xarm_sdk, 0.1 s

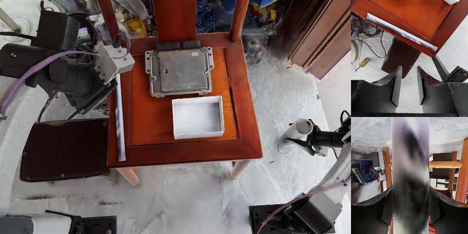R 309 -441 129, 30 71 -64, -92 40 1, 58. L 293 182 627, 21 -33 -92, -88 -48 -3, 30. Camera 13 3 1274, 32 0 -95, -7 -100 -2
right.set_servo_cartesian([308.8, -441.1, 129.1, 179.3, 50.1, -114.2])
right.set_gripper_position(571)
left.set_servo_cartesian([292.6, 182.4, 626.5, -178.3, -23.1, -62.1])
left.set_gripper_position(288)

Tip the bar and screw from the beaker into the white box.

right.set_servo_cartesian([306.8, -442.6, 127.4, 180.2, 50.0, -114.0])
right.set_gripper_position(172)
left.set_servo_cartesian([290.9, 241.7, 663.2, -178.4, -36.9, -57.1])
left.set_gripper_position(298)
